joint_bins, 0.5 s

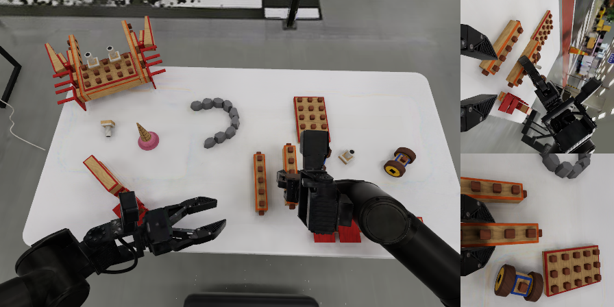R joints -26 -27 46 -108 -95 39 -79, 442 -69 58, 50 0 -87, -1 -100 0, 31. L joints 152 106 100 -107 64 -24 -27, 325 116 119, 34 -91 -24, -85 -40 34, 51. Camera 213 86 740, 39 1 -92, 2 -100 0

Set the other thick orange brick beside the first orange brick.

130 131 137 134 138 122 136 0 128 128 128 128 128 128 128 127
